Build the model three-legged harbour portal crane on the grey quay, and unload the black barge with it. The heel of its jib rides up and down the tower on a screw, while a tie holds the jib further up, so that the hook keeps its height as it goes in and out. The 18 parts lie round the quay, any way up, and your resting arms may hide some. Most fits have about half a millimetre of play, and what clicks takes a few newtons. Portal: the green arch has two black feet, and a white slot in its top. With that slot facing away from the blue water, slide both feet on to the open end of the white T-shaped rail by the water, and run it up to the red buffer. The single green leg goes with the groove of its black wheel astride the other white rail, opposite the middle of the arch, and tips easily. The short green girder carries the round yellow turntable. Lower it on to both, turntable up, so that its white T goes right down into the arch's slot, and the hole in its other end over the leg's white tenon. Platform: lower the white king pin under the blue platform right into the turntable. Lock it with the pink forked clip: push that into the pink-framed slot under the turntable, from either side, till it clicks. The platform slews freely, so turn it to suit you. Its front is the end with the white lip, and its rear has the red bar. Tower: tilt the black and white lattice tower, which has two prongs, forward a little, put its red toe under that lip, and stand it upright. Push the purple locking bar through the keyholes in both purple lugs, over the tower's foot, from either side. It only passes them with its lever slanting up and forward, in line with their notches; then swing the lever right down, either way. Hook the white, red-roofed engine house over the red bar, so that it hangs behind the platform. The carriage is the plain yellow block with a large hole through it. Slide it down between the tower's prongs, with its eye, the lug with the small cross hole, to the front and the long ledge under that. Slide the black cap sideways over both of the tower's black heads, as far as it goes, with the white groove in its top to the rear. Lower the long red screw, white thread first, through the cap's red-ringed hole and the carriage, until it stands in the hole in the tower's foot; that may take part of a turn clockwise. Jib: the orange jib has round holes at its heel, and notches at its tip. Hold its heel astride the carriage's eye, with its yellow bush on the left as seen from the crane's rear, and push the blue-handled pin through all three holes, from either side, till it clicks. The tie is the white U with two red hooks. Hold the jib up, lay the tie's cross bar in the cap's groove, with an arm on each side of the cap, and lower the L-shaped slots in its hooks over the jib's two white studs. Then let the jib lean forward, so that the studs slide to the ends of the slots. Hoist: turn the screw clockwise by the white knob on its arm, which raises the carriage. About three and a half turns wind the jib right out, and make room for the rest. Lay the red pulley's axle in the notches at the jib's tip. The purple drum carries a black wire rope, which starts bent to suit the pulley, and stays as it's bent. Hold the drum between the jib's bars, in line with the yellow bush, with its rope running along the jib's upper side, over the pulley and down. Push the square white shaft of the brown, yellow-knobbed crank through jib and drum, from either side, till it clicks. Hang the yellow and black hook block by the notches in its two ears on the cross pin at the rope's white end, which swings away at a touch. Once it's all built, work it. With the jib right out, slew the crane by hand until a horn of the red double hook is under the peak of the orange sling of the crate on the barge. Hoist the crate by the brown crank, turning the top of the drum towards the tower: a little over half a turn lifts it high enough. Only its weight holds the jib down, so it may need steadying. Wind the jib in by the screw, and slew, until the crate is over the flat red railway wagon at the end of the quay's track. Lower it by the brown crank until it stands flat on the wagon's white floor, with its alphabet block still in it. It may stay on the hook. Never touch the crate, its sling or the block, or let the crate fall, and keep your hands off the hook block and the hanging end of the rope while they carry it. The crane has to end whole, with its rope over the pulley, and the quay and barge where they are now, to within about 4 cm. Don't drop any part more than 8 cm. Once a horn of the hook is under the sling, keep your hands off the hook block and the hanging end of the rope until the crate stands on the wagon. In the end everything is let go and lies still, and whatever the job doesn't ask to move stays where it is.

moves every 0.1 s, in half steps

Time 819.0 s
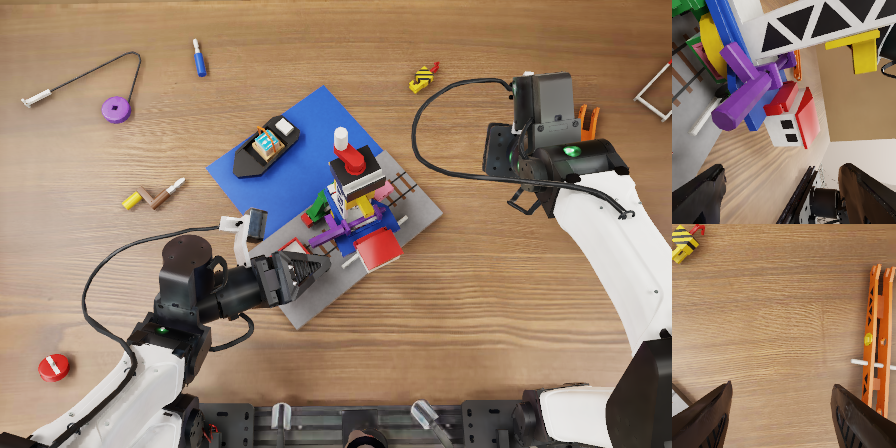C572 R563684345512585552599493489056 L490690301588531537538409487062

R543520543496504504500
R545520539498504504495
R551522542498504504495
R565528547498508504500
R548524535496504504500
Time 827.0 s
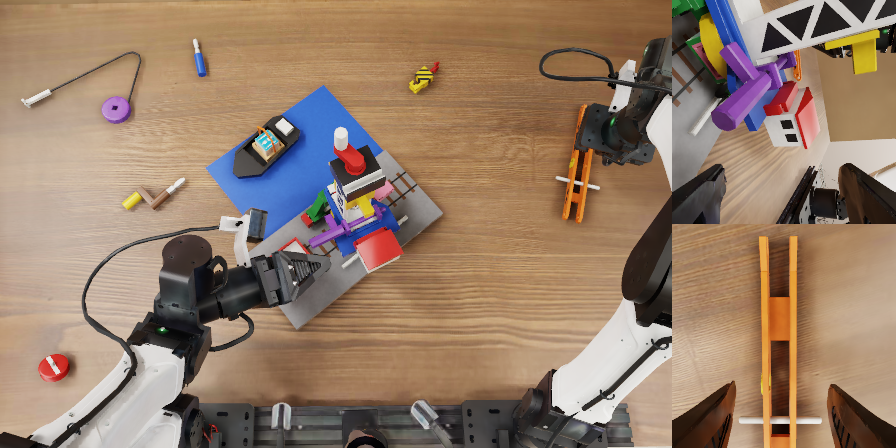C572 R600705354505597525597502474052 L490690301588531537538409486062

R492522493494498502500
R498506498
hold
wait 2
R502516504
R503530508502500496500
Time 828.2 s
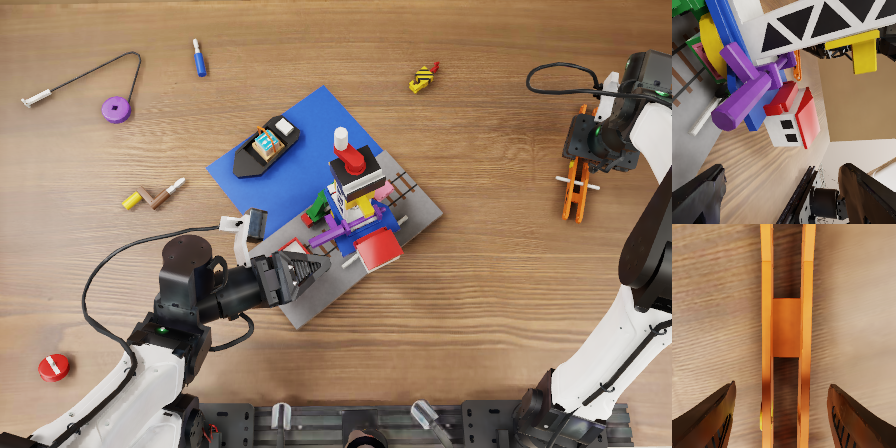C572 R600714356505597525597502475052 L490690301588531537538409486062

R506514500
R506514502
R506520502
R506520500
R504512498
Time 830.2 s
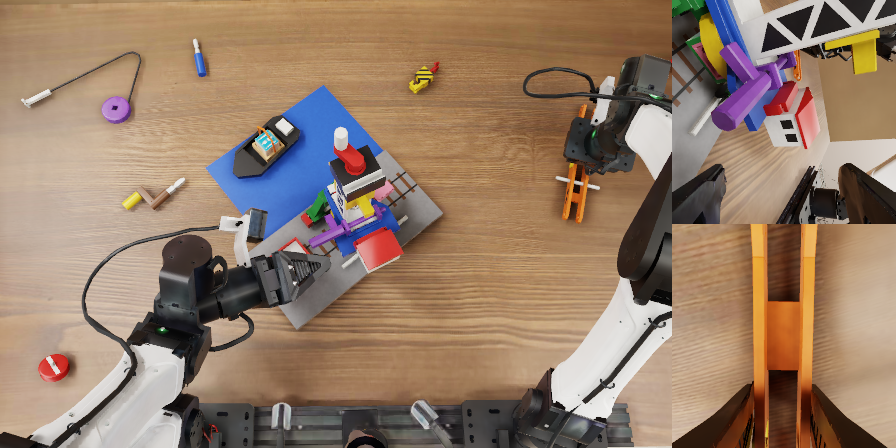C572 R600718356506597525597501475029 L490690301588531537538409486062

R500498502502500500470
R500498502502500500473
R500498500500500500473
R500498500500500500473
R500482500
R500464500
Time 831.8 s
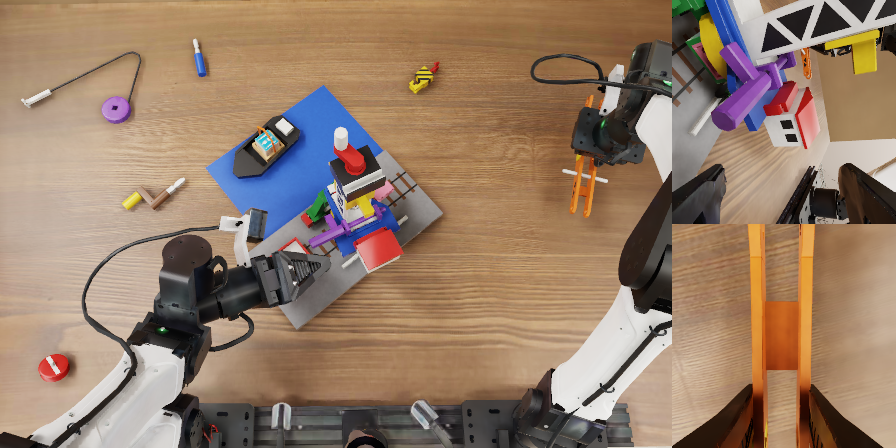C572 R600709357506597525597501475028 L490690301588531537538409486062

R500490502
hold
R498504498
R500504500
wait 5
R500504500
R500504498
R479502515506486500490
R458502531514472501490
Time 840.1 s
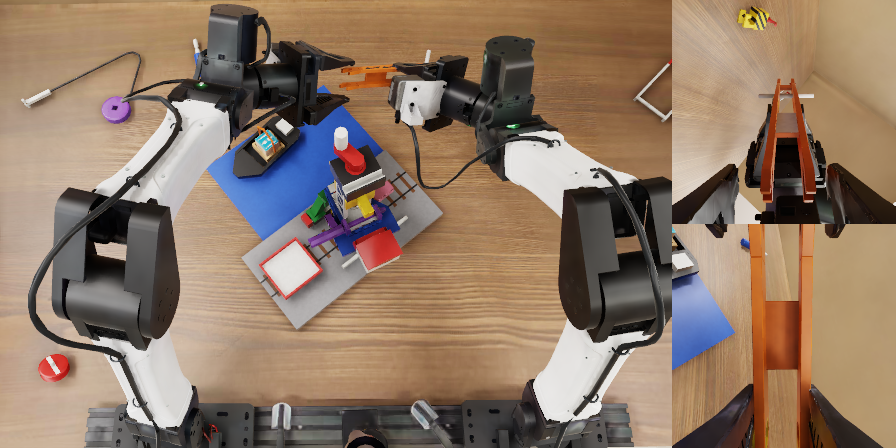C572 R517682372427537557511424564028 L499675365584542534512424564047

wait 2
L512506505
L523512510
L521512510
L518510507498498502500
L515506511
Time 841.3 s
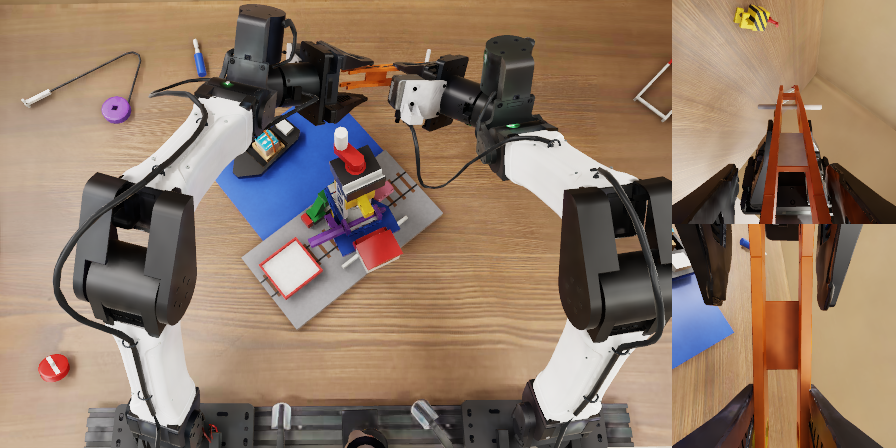C572 R517681372427537557511424564028 L506679368583543534513425565047

L513506509
L510504507
L504500504
hold
hold
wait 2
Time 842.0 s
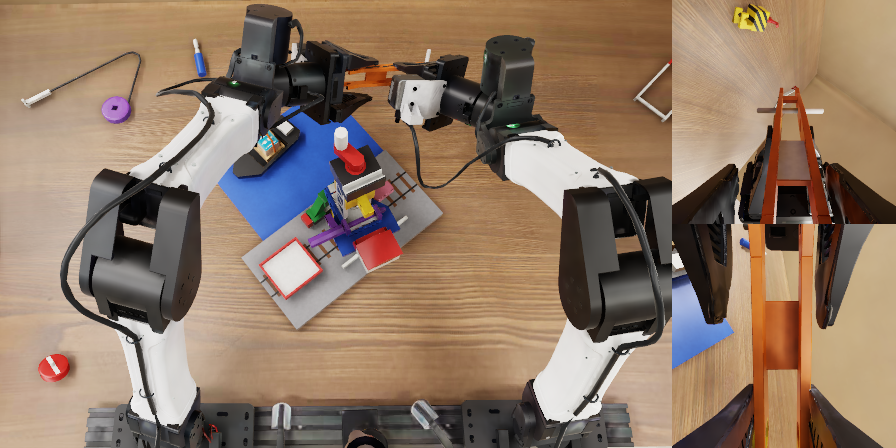C572 R517681372427537557511424564028 L508680368583544534513425565047

L498498502500500500460
L498498502500500500460
L498504498498500500474
L498504498498500500474
L498504498498500500474
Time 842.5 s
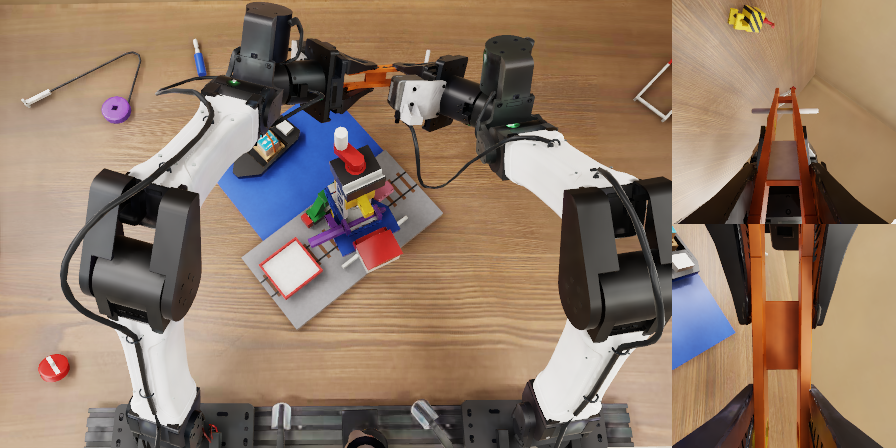C572 R517682372427538557511424564028 L508679369583543535513424564027

L498504498
L498504498
L500504498
L500504496
L500504498
L498504498
L500504498
L500504496
L500504496
L500504498
L500504498
L500504498
L500504498
R500502500500500500514 L500504498
R500502498500500500510 L500504498
R500502498500500500508 L500504498
R500508494 L498504498
R500508496 L498504498
R500508496 L500504496
R500508496 L500502496
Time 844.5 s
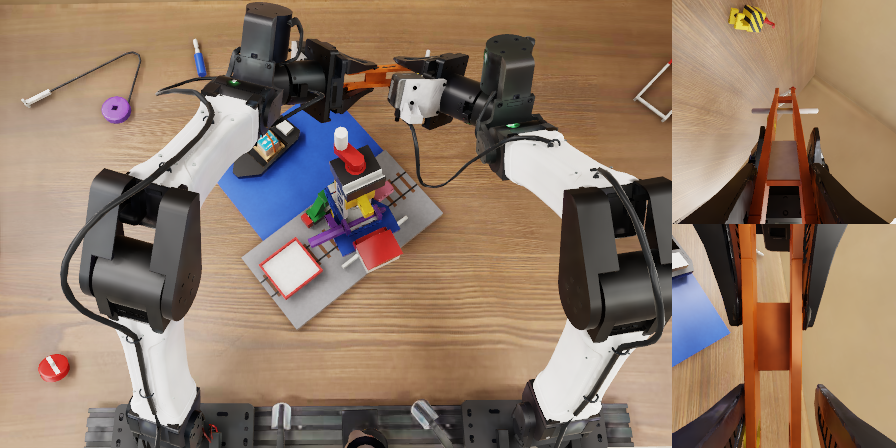C572 R517681373427537557511423563038 L508679369583543535512425565027

R500506496
R500506496
R500504496
R500504498
R498502498
R498502498
R513498493
R525494488
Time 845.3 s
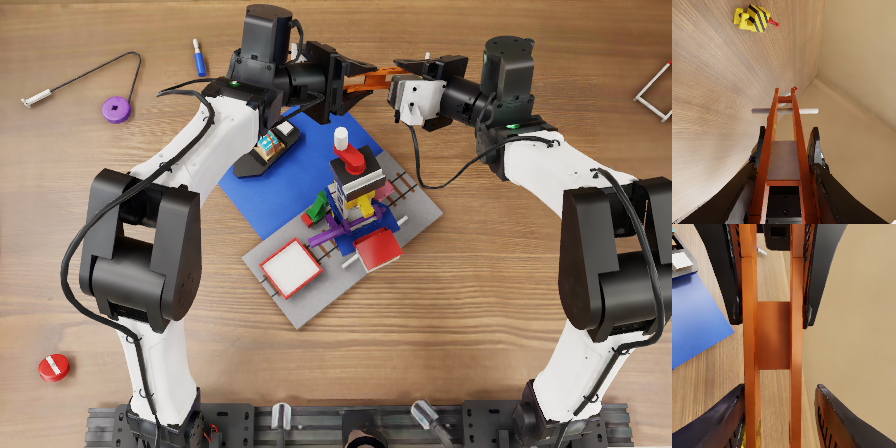C572 R517682372427538557511425565038 L508680368583544534512426566027

R521492487
R525478486 L502492504
R523468484506498500500 L502492504
R521466481506498502500 L502492504
R521470483506498502500 L500492504
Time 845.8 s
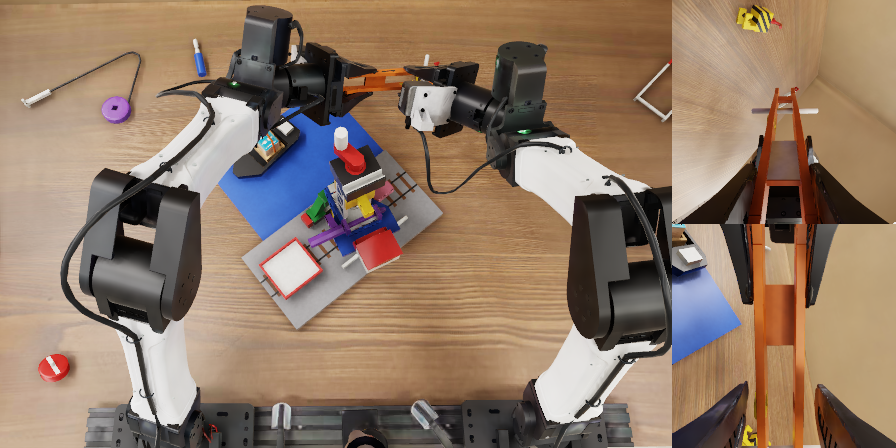C572 R521682370427539557511425565038 L508680368583544534513426566027

R519474483 L500492504
R519476485 L502492504
R517474485 L502494502
R517476485 L502494502
R513478489 L500494504
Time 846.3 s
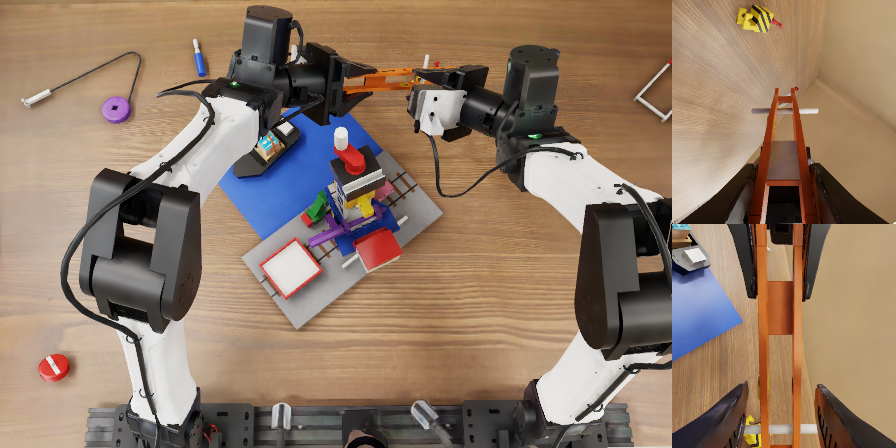C572 R524680368427538557512425565038 L508680368583544534513426566027

R509480493 L500494504
R504482494 L502494502
R504482494 L502494502
R504482494 L500494502
R504482494 L500496502
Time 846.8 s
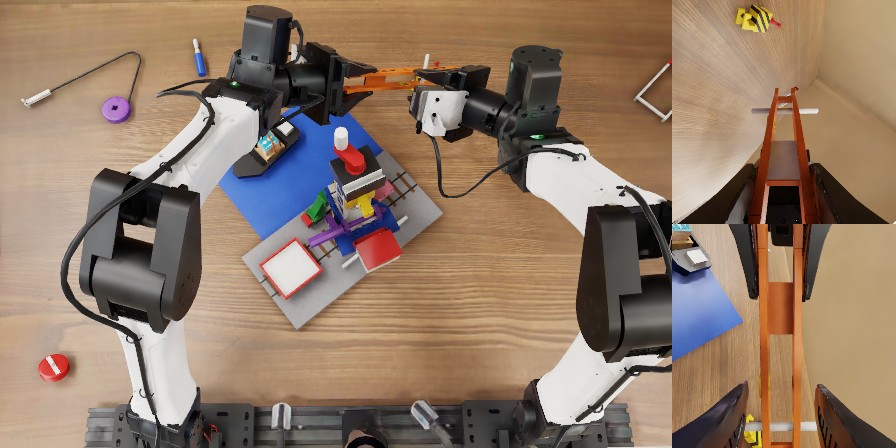C572 R524680367427538557511425565038 L508680368583544534513425565027

R504484496 L500494502
R504492498 L502496502
L500496502
L500496502
L500496502
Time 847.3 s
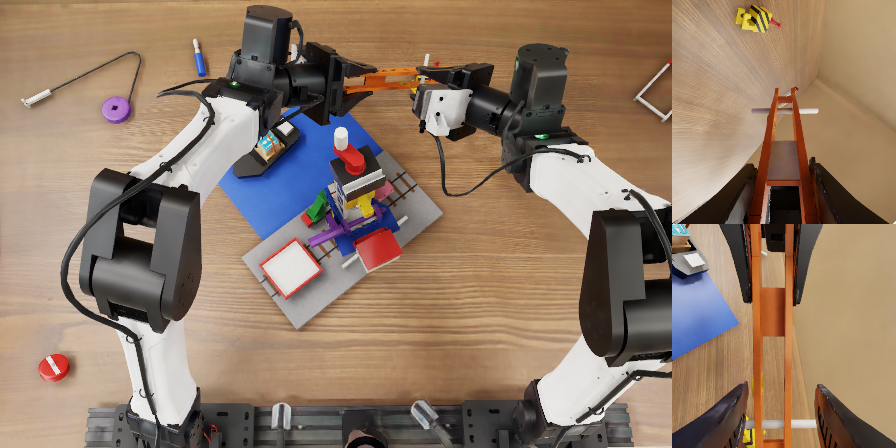C572 R525678367426537557511424564038 L508680368583544534513425565027

L502496502
L502496502
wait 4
R478480504506496502500 L470502504496496500490
R455460511514492505500 L439504510494490502490
R437440518520488507500 L417508512490486503490
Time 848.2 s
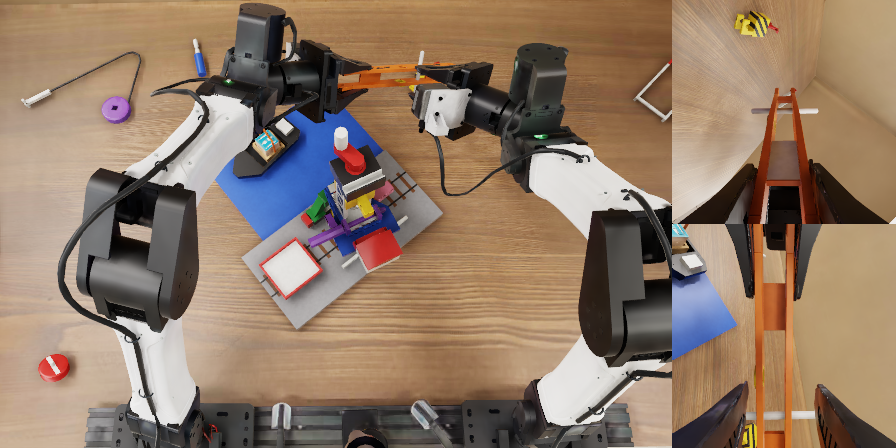C572 R523676367426535557511422562038 L504680370583544535511426567027

R437440518518488507500 L423506509490488503490
R433436517517488509500 L428500501492488501490
R431438515517488511500 L428496495492490501490
R423430517519486511500 L418496492490488501490
R437452514513488509500 L432490491494490500490
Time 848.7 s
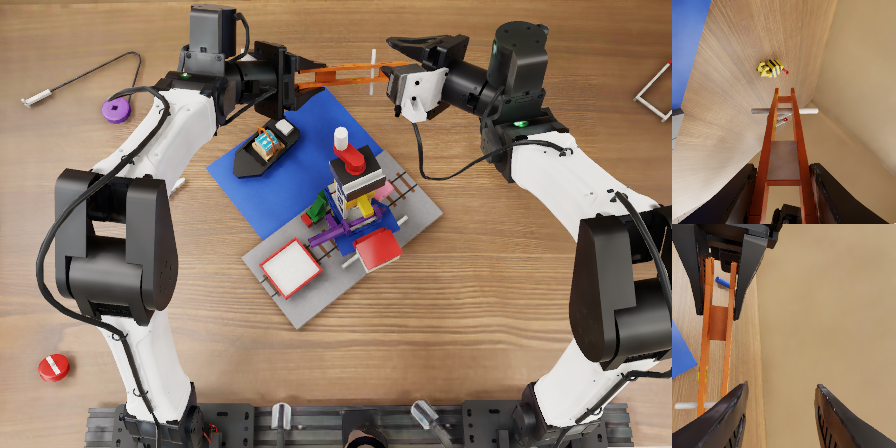C572 R512662369420523555510415551038 L487684372578549540505432573027

R437458512511488511500 L433484487496490500490
R433458509511488511500 L431486479492488499490
R421450506513486513500 L420490474490486499490
R435460505509488511500 L434494475490490499490
R438460502509488511500 L434498471488490499490
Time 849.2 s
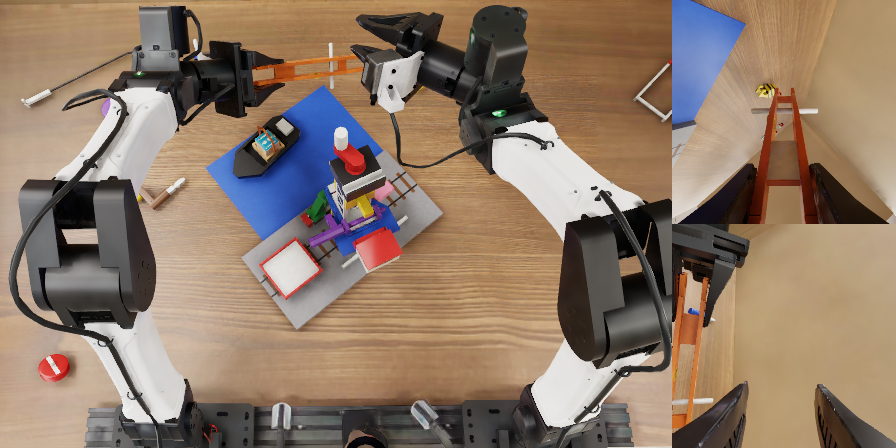C572 R502652369415513551512410542038 L473683373574551544498436577027

R434458499511488513500 L434498465488488499490
R424446497513484513500 L422494464488486497490
R436462497507488511500 L438490468492488499490
R438462494509488511500 L438494466490488497490
R435458489509486513500 L437498457488488497490
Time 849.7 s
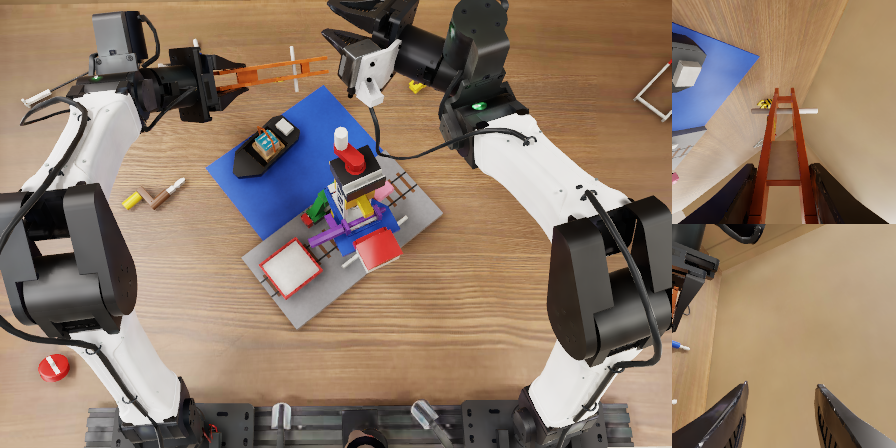C572 R492642367411502545515407534038 L459683370570553548490441580027

R425450483511484515500 L429500451486486495490
R439462488507488511500 L441498460490490497490
R439466484503488510500 L443496458490488495490
R435462481505490512500 L443494452488488495490
R426454475505488514500 L434492445486486493490
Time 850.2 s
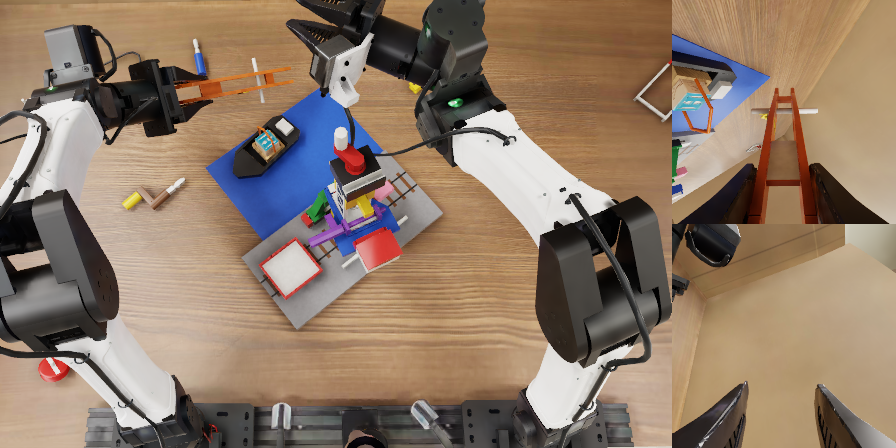C572 R482632361407493536519406528038 L444683365566556550480448583027

R437468484503490512500 L449492454490488495490
R441470484499492512500 L451494452492488493490
R437470482497492512500 L450496442489486491490
R426460473499490512500 L443496434485484489490
R439468482499494512500 L454494447490488493490
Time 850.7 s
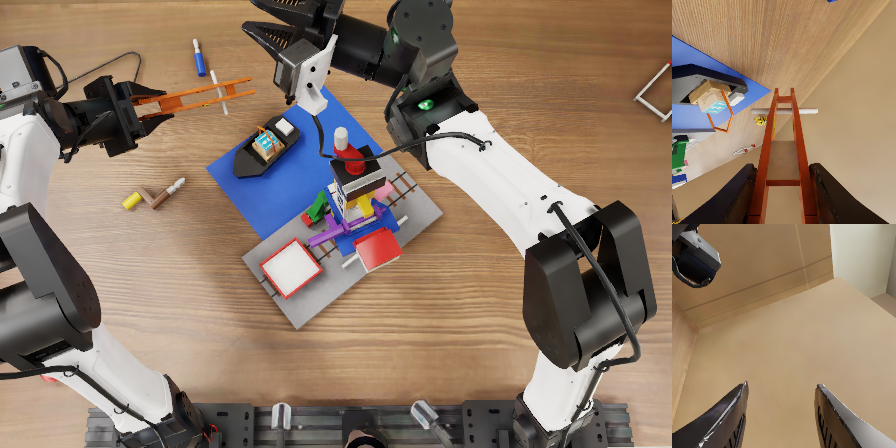C572 R471623354405486527522406527038 L430683358562557554469454583027

R441472480497496512500 L458492445490488493490
R438476476493496512500 L456494437489486489490
R426468465493494514500 L449494428487482487490
R440474476495496512500 L460494443493486491490
R439484478493498512500 L466492441493486489490
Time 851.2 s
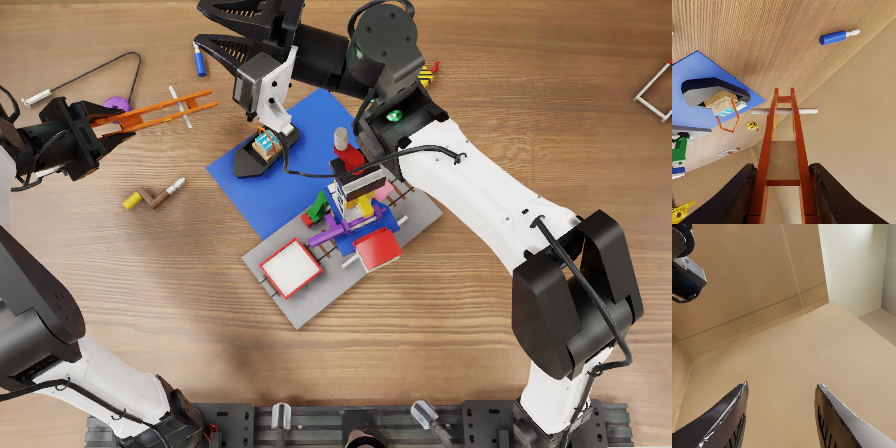C572 R461617345404481520524407529038 L418682350558557558457461581027

R433492477493496512500 L467492431489484487490
R418494468493494512500 L461492421487482483490
R431498477493496510500 L470492438493486487490
R431508481493496510500 L474492438493486487490
R427514483493494510500 L477490428491482485490
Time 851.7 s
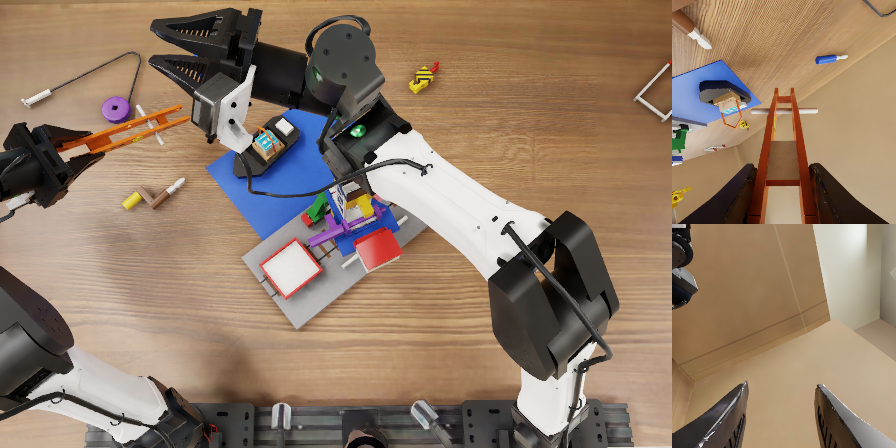C572 R450616338404477514526409531038 L408681340555557561445469578027

R415526478493492510500 L470488418489478481490
R429524481493494508500 L478490436493484485490
R433530481494494506500 L486490439495484486490
R431528477493494508500 L489490431495482484490
R422534468493492508500 L486484419493478479490
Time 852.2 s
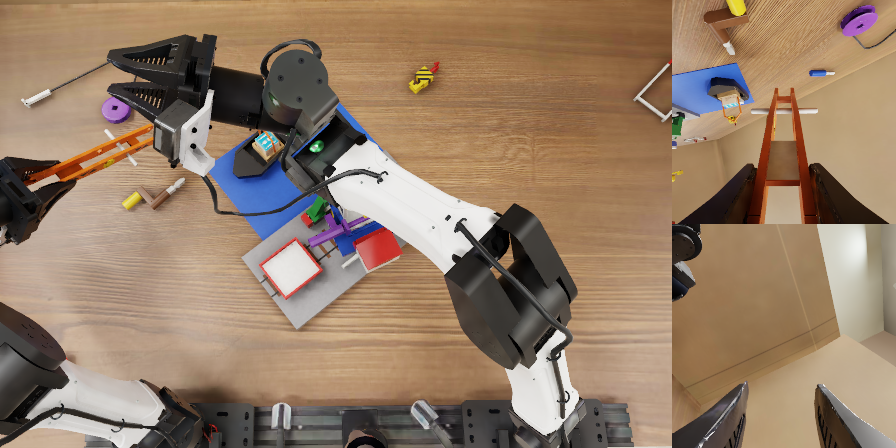C572 R438621332403475507526410534038 L399678327550556566432478570027

R434534475494494506500 L488486437495482486490
R436538473494496506500 L494488441497484486490
R436534471493496508500 L499488436497482482490
R426540463493494508500 L497486424496476478490
R438536470494494506500 L500488442497482484490
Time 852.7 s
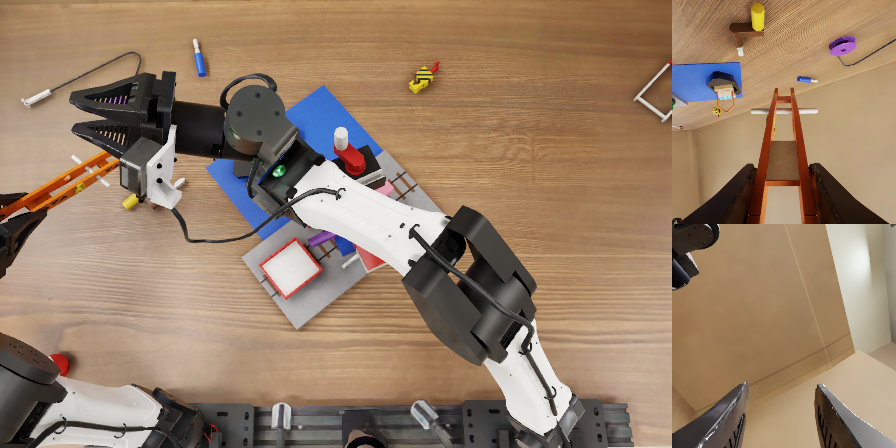C572 R427628323404473499525410537038 L393676315544554572421486559027

R440540468492494505500 L506486446499482484490
R440538464493494508500 L508486442499480480490
R433544453493492508500 L507482430500476476490
R443542462492494503500 L510486449499482482490
R445548462492496503500 L513486453501484484490
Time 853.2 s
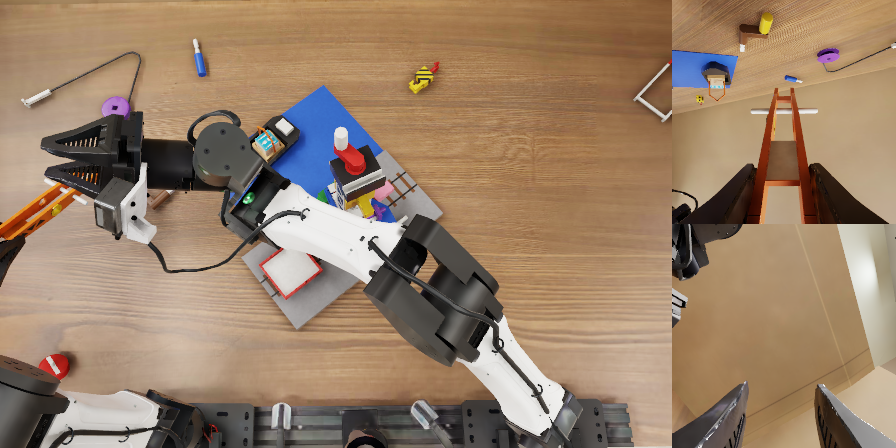C572 R418636315404472493523411540038 L390673305538551577412494548027

R447546462494496506500 L516484449501480480490
R441554454494494506500 L512482439502476478490
R451550462492496501500 L513486455503482482490
R454562473492498499500 L520494477503490488490
R459568483496500500500 L525498492503496490490
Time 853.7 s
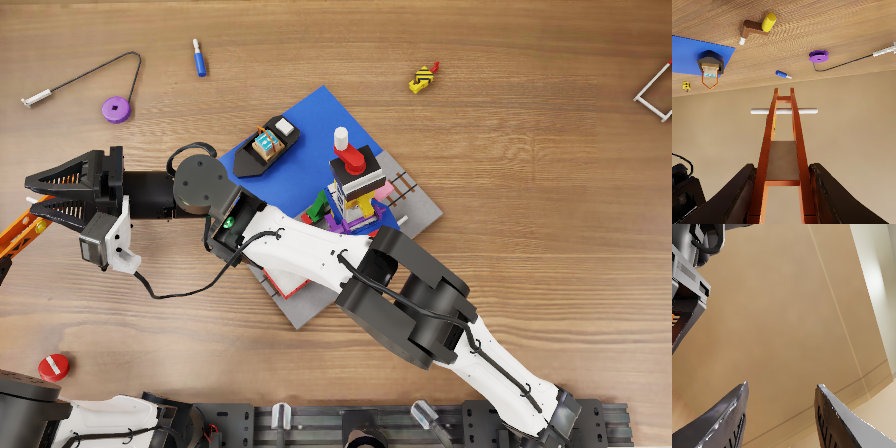C572 R411644307405472487521411541038 L388670297533549581407499538027

R455584485496500498500 L524498496503498490490
R461574485 L522498496503498492490
R468574498498502496500 L522500496501498492490
R475572512502506498500 L518500495501498492490
R477580520504506496500 L510498497
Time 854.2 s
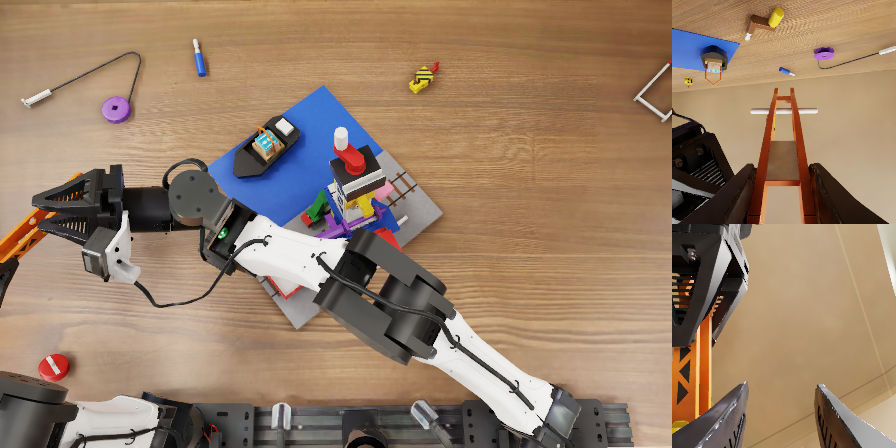C572 R407657307404476487517411542038 L391670296534547582407501537027

R479578519502506496500 L506500498
R485572517502506494500
R489560519502506496500
R492552522504506498500
R492554522502504496500
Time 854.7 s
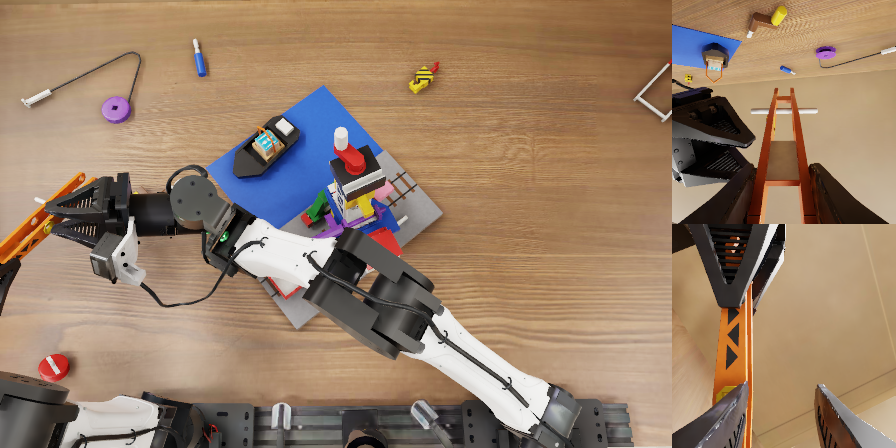C572 R405667309403479488514410540038 L391670296534547582407502537027

R493554518
R493546514
R491542511502504498500
R493540512
R493538512
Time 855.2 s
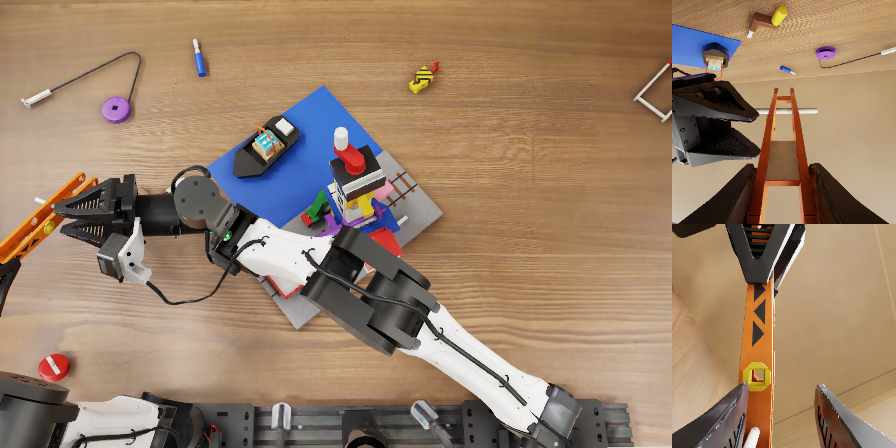C572 R405672310402482488512409539038 L391670296534547582407503537027

R493540514500504498500
R493536514
R493528510
R493524508
R493524508
R493524508
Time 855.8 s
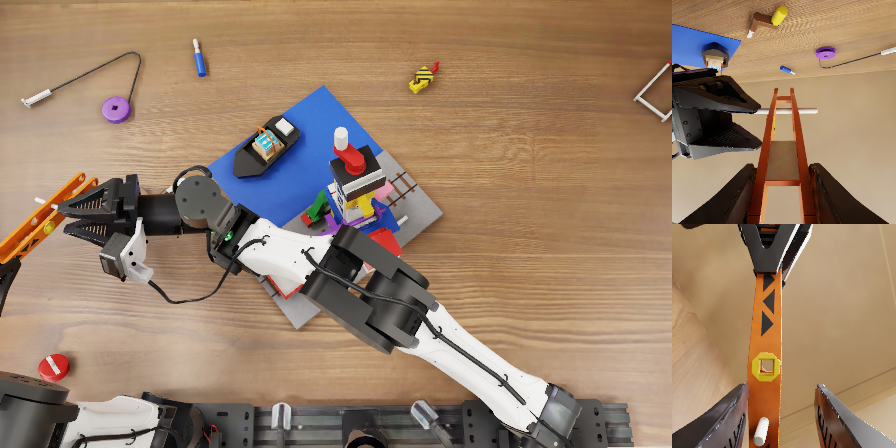C572 R405674311402482489512409539038 L391670296534547582407503537027

R493524508
R496522506
R498514506
R498502504
R498494504
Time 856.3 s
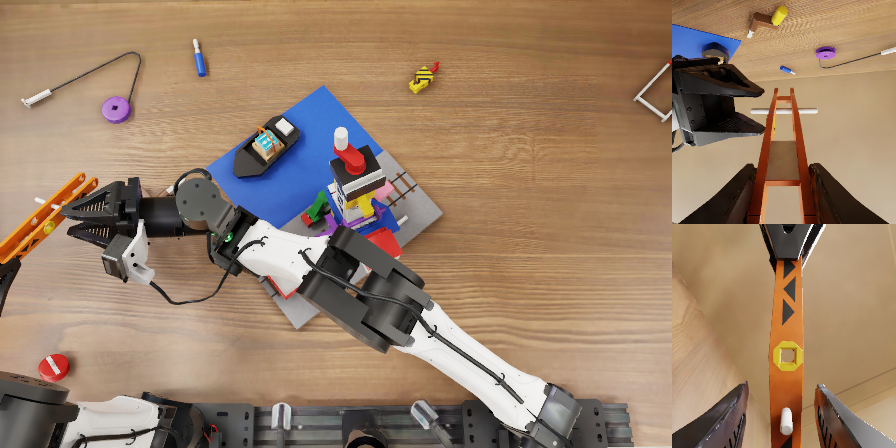C572 R405677311402483489511409539038 L391670296534547582407503537027

R500494504
hold
hold
hold
hold
